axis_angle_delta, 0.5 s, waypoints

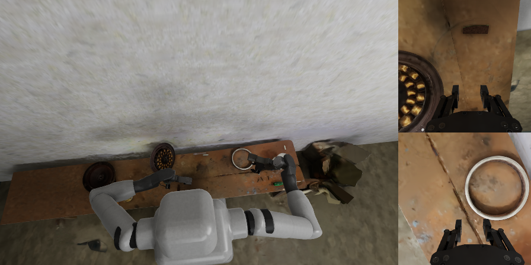R 298 -399 133, 18 36 -91, 92 -40 2, 35. L 249 156 146, 2 13 -99, -99 16 0, 34. Camera 43 -36 1393, 39 -3 -92, -10 -100 -1

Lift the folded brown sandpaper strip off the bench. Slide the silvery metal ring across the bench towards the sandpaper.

right position: 0.6 0.7 -2.0; rotation: -0.53 0.22 0.82 11.4; gripper: 3.4
left position: -0.3 -1.4 -2.2; rotation: 0.06 -0.03 -1.00 22.7; gripper: 3.3
